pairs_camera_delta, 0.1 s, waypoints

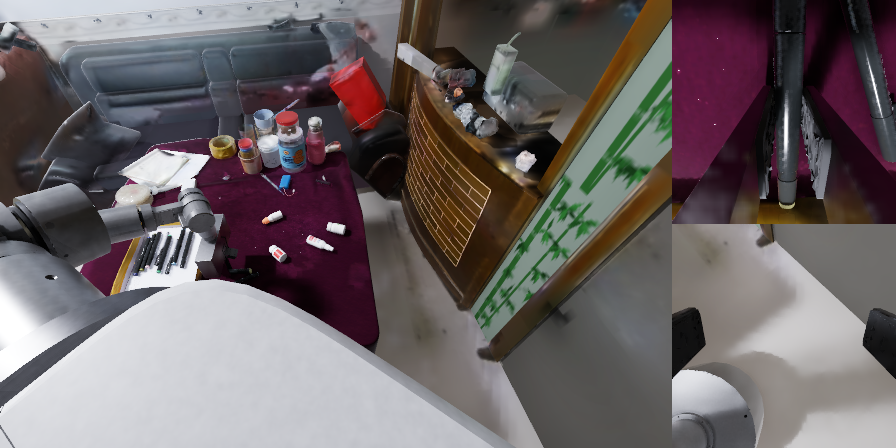R 517 515 631, 25 32 91, 81 44 -38, 94. L -343 146 1006, 1 65 76, 4 76 -65, 13. Base. Head 34 49. Camera 870, -1 -66 -75

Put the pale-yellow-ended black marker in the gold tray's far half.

R: position x=+1 y=-1 z=+0 rotation rx=+0.3 ry=+0.1 rz=-0.1 | L: position x=-2 y=-7 z=-5 rotation rx=-0.2 ry=-0.3 rz=+0.1 grip=-7 | base forward=+0 left=+0 turn_left=-0.1 | head pan=-0.2 tilt=+0.0
